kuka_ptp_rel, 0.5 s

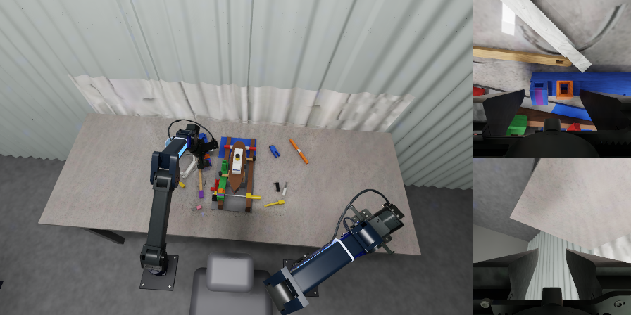R joints -57 52 50 -50 0 0, 138 -469 315, 32 -51 -80, 84 55 -1, 37. L joints -5 153 119 -46 18 67, 516 154 37, 9 -33 -94, 96 28 -1, 81. Camera -82 -27 1173, 47 2 -88, 4 -100 0

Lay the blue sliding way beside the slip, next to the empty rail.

R: GRIP(38.1)
L: PTP_REL {A1 0.03, A2 -0.43, A3 -1.13, A4 1.16, A5 0.08, A6 0.13}
L: GRIP(40.0)
